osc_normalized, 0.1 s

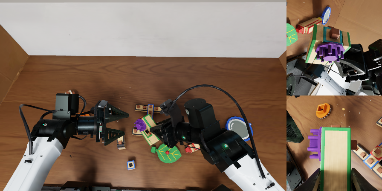R 223 -24 222, 27 75 -61, 62 -62 -48, 31. L 226 89 244, 15 -94 -31, 40 -23 89, 88. Camera 54 4 754, 49 3 -87, 3 -100 -2

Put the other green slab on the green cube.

[-0.002, 0.022, -0.037, -0.013, -0.015, 0.035, 1.00, 0.009, -0.002, -0.042, 0.060, -0.031, -0.028, -1.00]
